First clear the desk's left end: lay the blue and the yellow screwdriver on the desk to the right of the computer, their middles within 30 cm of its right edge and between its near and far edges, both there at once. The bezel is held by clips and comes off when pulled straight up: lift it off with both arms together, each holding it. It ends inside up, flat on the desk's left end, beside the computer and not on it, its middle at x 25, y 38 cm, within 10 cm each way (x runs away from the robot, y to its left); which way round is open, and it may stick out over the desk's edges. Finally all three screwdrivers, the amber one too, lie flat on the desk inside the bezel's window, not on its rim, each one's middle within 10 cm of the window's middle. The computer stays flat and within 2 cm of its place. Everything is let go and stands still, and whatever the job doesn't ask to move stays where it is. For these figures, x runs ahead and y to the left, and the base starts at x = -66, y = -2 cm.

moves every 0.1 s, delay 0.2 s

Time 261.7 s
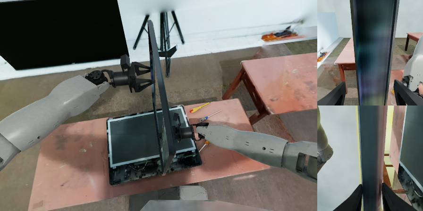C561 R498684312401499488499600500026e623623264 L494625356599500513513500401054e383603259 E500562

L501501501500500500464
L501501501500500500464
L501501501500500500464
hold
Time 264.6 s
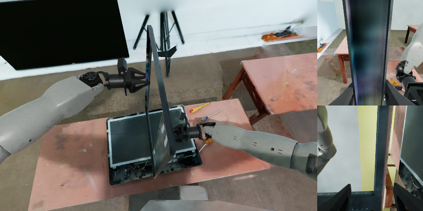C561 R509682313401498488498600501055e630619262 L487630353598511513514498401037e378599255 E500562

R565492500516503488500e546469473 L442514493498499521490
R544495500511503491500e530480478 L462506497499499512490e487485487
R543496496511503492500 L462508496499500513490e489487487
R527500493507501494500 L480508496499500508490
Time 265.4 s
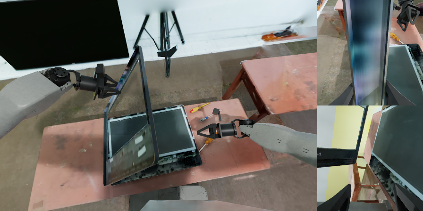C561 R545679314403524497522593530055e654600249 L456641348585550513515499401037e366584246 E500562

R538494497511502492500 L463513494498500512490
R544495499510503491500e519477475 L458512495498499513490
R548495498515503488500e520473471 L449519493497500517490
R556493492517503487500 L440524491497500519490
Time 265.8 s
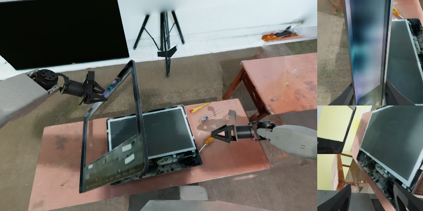C561 R563677314407537505536582545055e663587240 L438648344573568511517498402037e363578241 E500562

R566497489516503485500 L437525490497499518490
R566496491516504485500 L435527491497498518490
R563493495517504486500 L438527490497499517490
R560491493517503487500 L441529490497499516490
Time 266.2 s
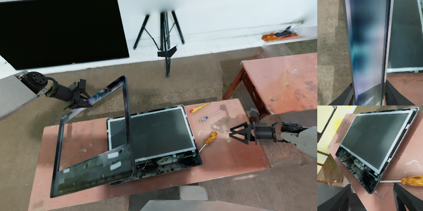C561 R582673313415549518549562561055e669576231 L419658340556583509517499401037e361575238 E500562

R561493495517503486500 L441530490497499516490e500505494
R561492494516503486500 L441532489496499515490e501508495
R556493493515503488500 L439540483495499515490
R551494493514503489500 L439548476493500515490
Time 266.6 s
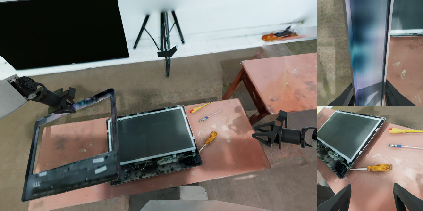C561 R607669313426557536561534571055e674561221 L396667340536593509519502402037e360574236 E500562

R543496494511502490500 L445545479494500514490
R537497495510502491500 L447539485496500513490
R530497497508502493500 L452541489497500512490
R525499496506501495500 L455548486496500511490
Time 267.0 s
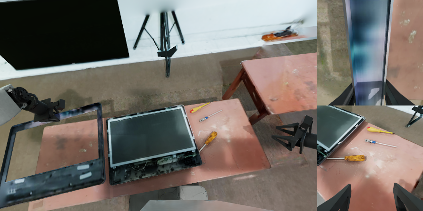C561 R627665312438559552568507573055e675551214 L369684333513599504521501402037e362578236 E500562

R514500497503500497500 L469555487496500508490
R506502498 L481558486496501505490
R500502498 L494555490497501502490
R499502498 L499550492497501501490
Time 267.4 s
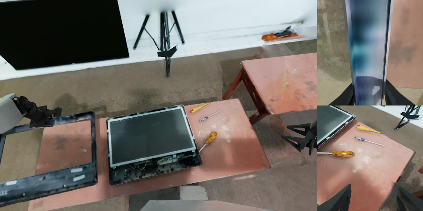C561 R634664311441558556568500573055e675548213 L355699332502600503522502403037e365585240 E500562

R499503498 L501541493
R499503498 L501534494e516527506
R500502499 L500527493e513522503
L496524488
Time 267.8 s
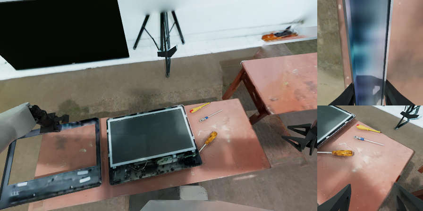C561 R634664311441559556568500573055e675548212 L356717333502600502521502402037e372596245 E500562

L495520487497501501490
R499502499 L496515491
L498512492
L498510492
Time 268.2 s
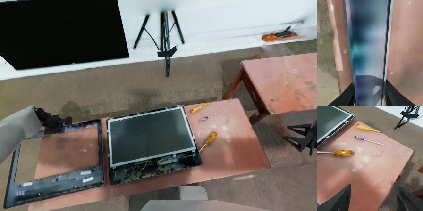C561 R634664311441559556568500573055e675548212 L356722332502600502522502402037e376601247 E500562

L497508493
L497506493
L497505494
L498505494
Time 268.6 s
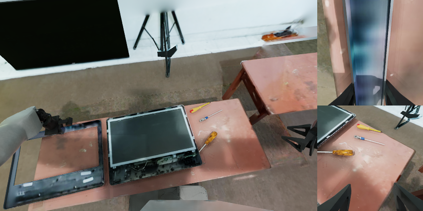C561 R634664311441559555568500573055e675548212 L355724331502600502522501403037e377603247 E500562

L498505494
L498505494
L498504495
L498503496
L499502497
L499502498
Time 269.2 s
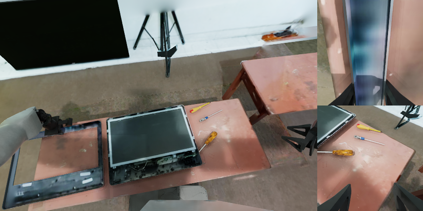C561 R634664311441559555568500573055e675548212 L355724331501600501521501402037e377603247 E500562

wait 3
L499501499500500500518
L500501499500500500518
L500501500500500500517
hold
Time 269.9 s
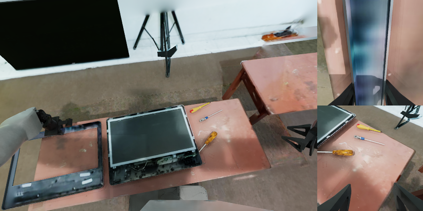C561 R634664311441559555568500573055e675548212 L355725330501600501521500402044e377603247 E500562

hold
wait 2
L500485500
L501468500
L500450500500499500500
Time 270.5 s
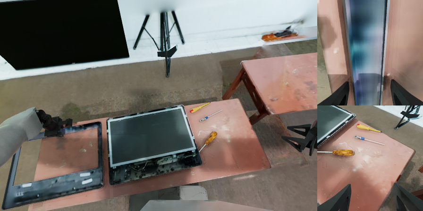C561 R634664311441559555568500573055e675548212 L355724330501600500521500402054e376602246 E500562

L498440503501497501500
L521449507504490499500
L545462513507485497500
L565482513508483495500
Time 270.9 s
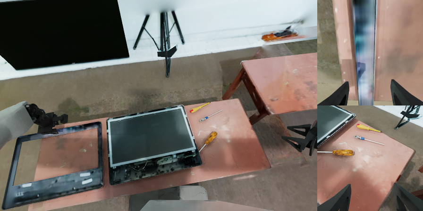C561 R634664311441559555568500573055e675548213 L358703330501600502528501404054e368591240 E500562

L575499508506482493500
L574505505505482493500
L573504508506482494500e510526493
L574501510507482494500e514532493
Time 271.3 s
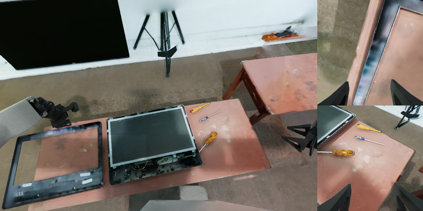C561 R634664311441559555568500573055e675548212 L380697336506599513551509414054e366588236 E500562

L577503509507480493500
L583507502505481492500
L582509502504482492500
L580507504505482492500
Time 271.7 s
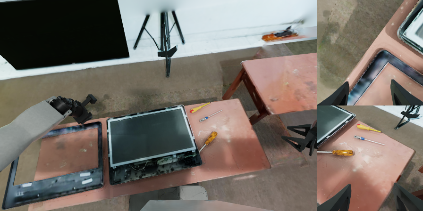C561 R634664311441559555568500573055e675548212 L406694344506596528574514434054e371599234 E500562

L579503508507480492500
L583502509507479492500e551556497
L591502509507478491500e562559499
L598500512507480491500e571559502
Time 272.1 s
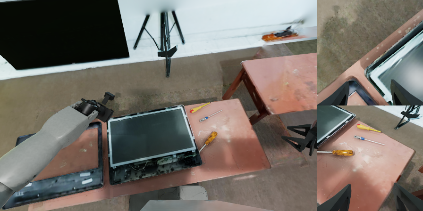C561 R634664311441559555568500573055e675548212 L431695348505592538588514455054e384617232 E500562

L600499514507480491500e579557504
L603497517507482491500e581551510
L609497518507485491500e583546514
L615498519507490491500e581538522
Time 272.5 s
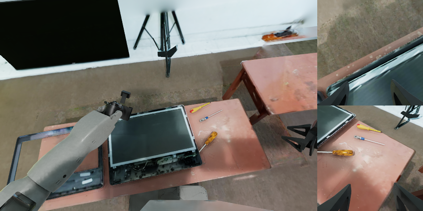C561 R634664311441559555568500573055e675548212 L454696351503589545596511473054e401632233 E500562

L619496522506495491500e578530529
L619495526505503492500e568519540
L613490531505509493500e557508550
L599488532504517496500e537495558
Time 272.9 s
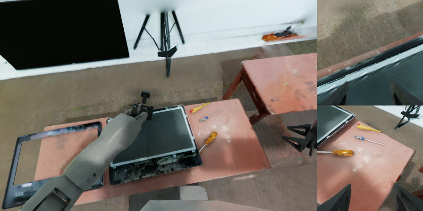C561 R634664311441559555568500573055e675548212 L484698353506587549598504481054e420641237 E500562

L578488531503522498500e520485561
L553492530502524500500e506477562
L541495530502525502500e502471563
L543494527501527502500e505467565
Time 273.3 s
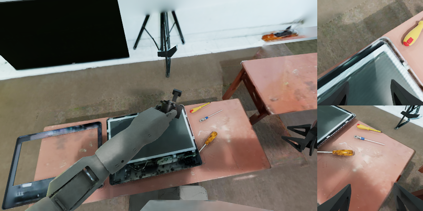C561 R634664311441559555568500573055e675548212 L523699358525585546590498456054e434640255 E500562

L547494525501528502500e511463566
L549495526501529502500e519460568
L554493527501531502500e529457568
L561499528501530501500e545460564
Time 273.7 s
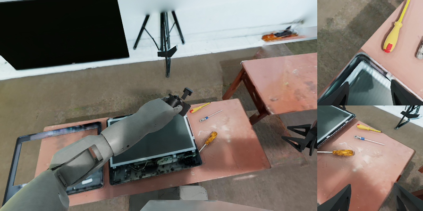C561 R634664311441559555568500573055e675548212 L535702361535586536574498432054e437631272 E500562

L564505530501529501500e561462558
L560512529502521502500e569472543
L555515527503514501500e573481528
L546515520502508500500e565489514
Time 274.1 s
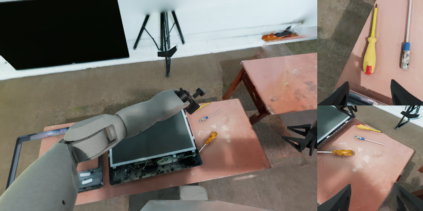C561 R634664311441559555568500573055e675548212 L550706364543587524554497416054e447624285 E500562

L536516514501504501500e556494506
L521507510e534496503
L510497508
L501493509
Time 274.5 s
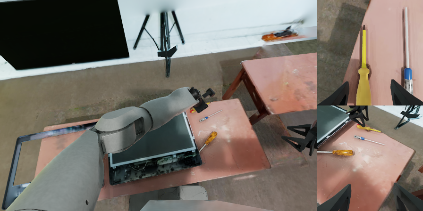C561 R634664311441559555568500573055e675548212 L564714368544587520546498411054e467620290 E500562

L497493510
L497494510
L498494510
L500495507
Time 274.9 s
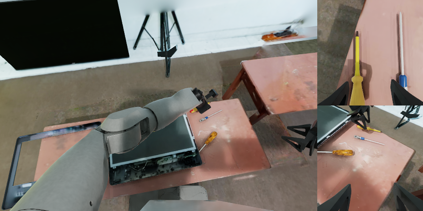C561 R634664311441559555568500573055e675548212 L566714368545587520545498411054e470620290 E500562

L500497504
hold
hold
hold
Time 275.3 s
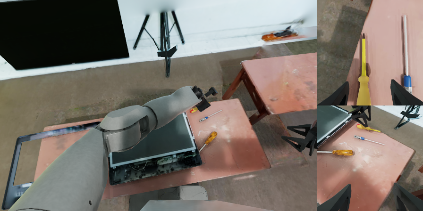C561 R634664311441559555568500573055e675548212 L566713370544587521545499411054e470619291 E500562

L500504501
L499507502501499499500
L499508503
L500510500
L502511498
L503511497
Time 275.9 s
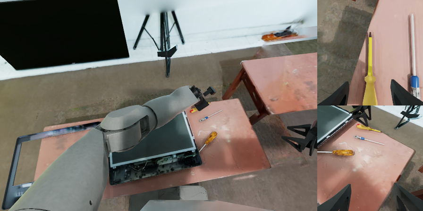C561 R634664311441559555568500573055e675548212 L564714373544587523546500411054e471619291 E500562

L503511497
L502510496500500500500
L502510495
L502512495
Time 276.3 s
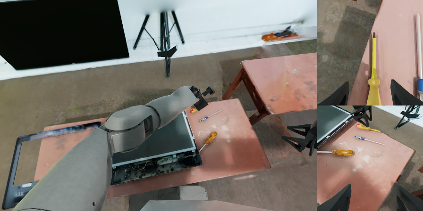C561 R634664311441559555568500573055e675548212 L564716374545586524547500412054e474619290 E500562

L502514494
L503515492
L503515491
L503516490
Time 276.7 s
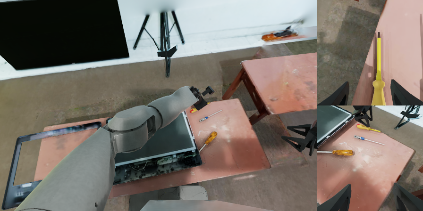C561 R634664311441559555568500573055e675548212 L564717376544586525547501412054e476619290 E500562

L502517490
L502516489
L503514489
L503513489
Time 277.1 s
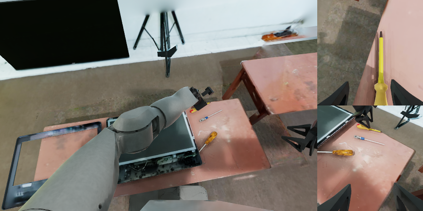C561 R634664311441559555568500573055e675548212 L564720376544586525547501412054e480619290 E500562

L502513489
L502513489
L502514489
L503514489
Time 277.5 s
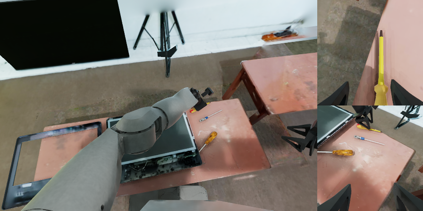C561 R634664311441559555568500573055e675548212 L564721376545586525547501412054e482619289 E500562

L503514488
L503513488
L502512489
L502511490
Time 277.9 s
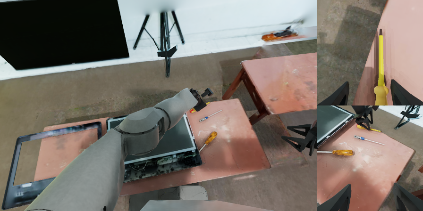C561 R634664311441559555568500573055e675548212 L564723376545586525547501412054e484619288 E500562

L502510490
L503509489
L503509489
L501510490
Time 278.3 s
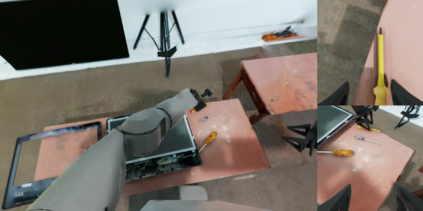C561 R634664311441559555568500573055e675548212 L564723376544586525547501412054e485619288 E500562

L501508492
L502505494
L501502498
L500502499
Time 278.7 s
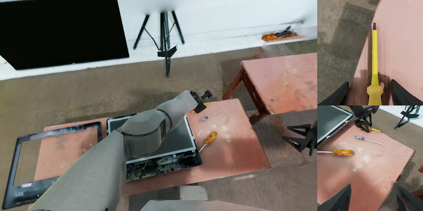C561 R634664311441559555568500573055e675548212 L564725374545586524547501412054e485619287 E500562

L499502499
L501502499
L500502499
L501501498
hold
L499502500
hold
L499502499
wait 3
L500501500500499500460
L501501500500499500460
L502502496498500499460
L500502498498500500476
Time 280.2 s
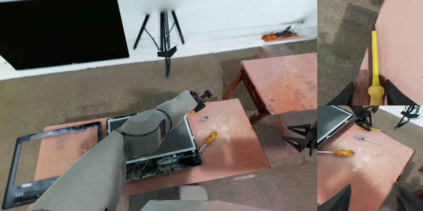C561 R634664311441559555568500573055e675548212 L563725375544586526548502412033e485620287 E500562

L500501499499500500476
L504500497499501500476
L502488498
L502476499
L501458505
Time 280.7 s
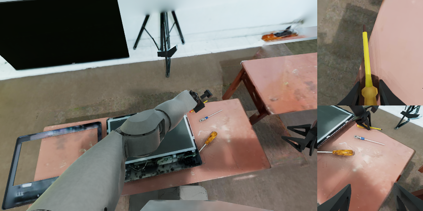C561 R634664311441559555568500573055e675548212 L564725374544586524547500412024e483620287 E500562

L494448513503498500490
L481438516503498501490
L477427517503499501490
L456442510503501502490
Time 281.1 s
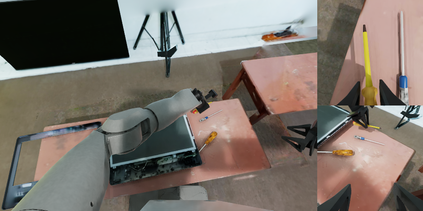C561 R634664311441559555568500573055e675548212 L566713367545587520546496411024e468620290 E500562

L436461504503502504490
L419479496501501506490e423489496
L407487491500501507490e418485491
L404485490500502506490e416480489
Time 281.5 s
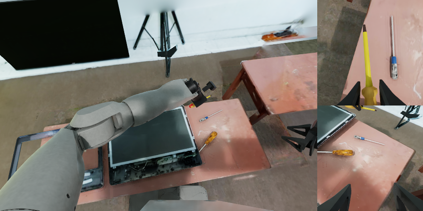C561 R634664311441559555568500573055e675548212 L555695365545588518543497410024e447617292 E500562

L402484486500502506490e415474487
L399483484500503506490e414468484
L395480486501503506490e414463481
L391480486501503505490e414460475
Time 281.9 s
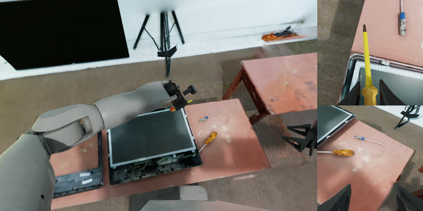C561 R634664311441559555568500573055e675548212 L529695359539591514542496409024e424613288 E500562

L385482486502502504490e414457470
L382485484502502503490e416456463
L381486481502503503490e419456457
L379487480503503501490e422456451
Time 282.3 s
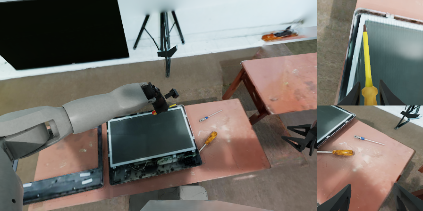C561 R634664311441559555568500573055e675548212 L504693352536592511539496408024e405605282 E500562

L377489480503503501490e426457445
L374491478503503500490e430458441
L373494477504503499490e436459437
L373497474504503498490e442461435
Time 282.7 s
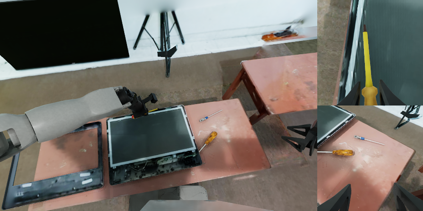C561 R634664311441559555568500573055e675548212 L478693346537593510536496407024e387597271 E500562

L373501470503503498490e448463435
L374505466502503498490e455465437
L376505467502503498490e462467442
L381503471503503498490e469470449
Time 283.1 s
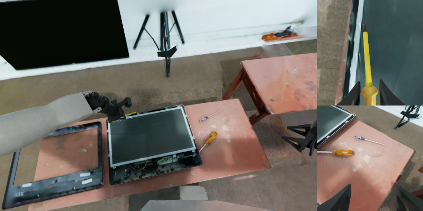C561 R634664311441559555568500573055e675548212 L446692337541591510530496405024e371586255 E500562

L386503476503502499490e476474457
L396504477502501500490e483480466
L413504482502500500490
L428504486502501499490
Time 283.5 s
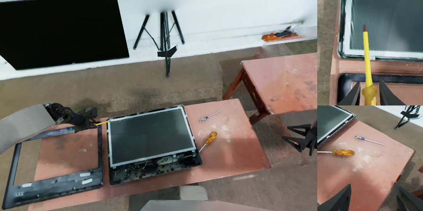C561 R634664311441559555568500573055e675548213 L405694325545589509526497403024e363578240 E500562

L434503487503502498490
L434505488503501498490
L434507487502500498490
L442519489
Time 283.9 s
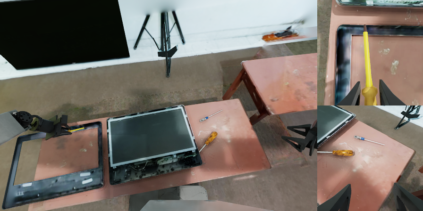C561 R634664311441559555568500573055e675548212 L380696319549587509521498402024e360576234 E500562

L455530494502500500490
L481540499
L499544504
L508538508e519538515
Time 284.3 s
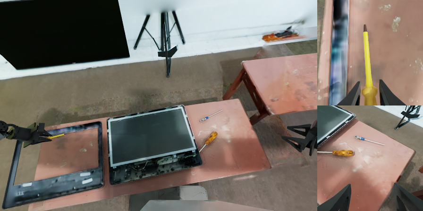C561 R634664311441559555568500573055e675548212 L356705312547588509522498403024e363582236 E500562

L506531509e518533511
L503524504
L497519501
L497511504
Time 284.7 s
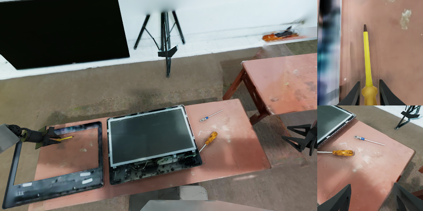C561 R634664311441559555568500573055e675548212 L362717314550586509521498402024e369593241 E500562

L499509507
L500506507
L501506507
L501503506
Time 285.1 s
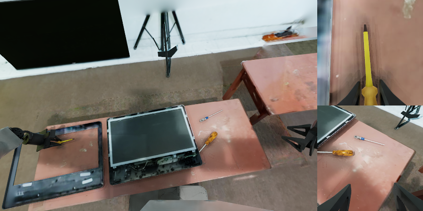C561 R634664311441559555568500573055e675548212 L360722313549587509521498402024e372597243 E500562

L500501506
L499499506
L499499506
L498499506
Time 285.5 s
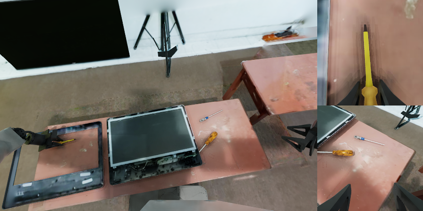C561 R634664311441559555568500573055e675548212 L361724313550586509521498402024e373598244 E500562

L498499506
L498499505
L500499504
L500499504
L500499503
